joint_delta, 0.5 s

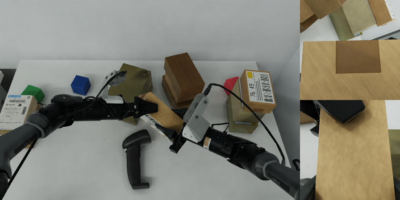R joints 13 88 -32 -59 -50 26, 320 -73 167, 55 78 -29, 83 -53 14, 52. L joints -21 101 -62 -91 52 55, 342 -15 186, 21 -91 -36, -40 -42 81, 93. Camera -19 -9 779, 55 -3 -83, -1 -100 3

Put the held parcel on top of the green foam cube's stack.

R500500500500500500459 L490504488492489509501
